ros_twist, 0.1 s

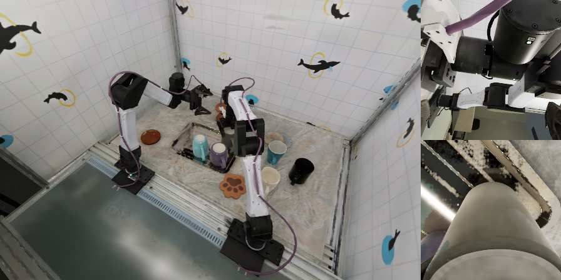R 376 -8 92, 1 0 -100, 72 -69 1, 78. L 372 108 236, 1 -100 0, 13 0 99, 96. Camera -249 -264 783, 58 34 -74, 51 -86 0

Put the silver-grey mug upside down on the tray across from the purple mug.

right_twist: {linear: {x: -0.001, y: 0.000, z: -0.003}, angular: {x: 0.00, y: 0.00, z: 0.00}}
right_gripper: {position: 0.063}
left_twist: {linear: {x: 0.001, y: 0.000, z: 0.003}, angular: {x: 0.00, y: 0.00, z: 0.00}}
left_gripper: {position: 0.096}
